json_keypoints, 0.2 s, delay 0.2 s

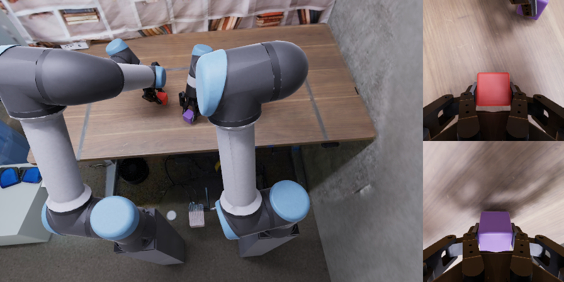R 454 34 37, -32 27 -91, -65 -76 0, 39. L 566 162 37, -14 -40 -91, -95 31 1, 39. Camera -177 -26 946, 48 -2 -88, -9 -100 -2
{"right": {"points": [492.7, 0.9, 146.0, 473.1, 56.1, 37.3, 434.5, 11.4, 37.5]}, "left": {"points": [582.7, 209.7, 146.2, 537.8, 171.2, 37.7, 593.9, 152.8, 37.1]}}

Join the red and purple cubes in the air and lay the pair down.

{"right": {"points": [493.2, 0.7, 173.7, 461.5, 41.2, 64.8, 448.4, 26.0, 64.8]}, "left": {"points": [562.5, 217.6, 173.0, 553.4, 167.1, 64.1, 573.4, 167.5, 64.1]}}
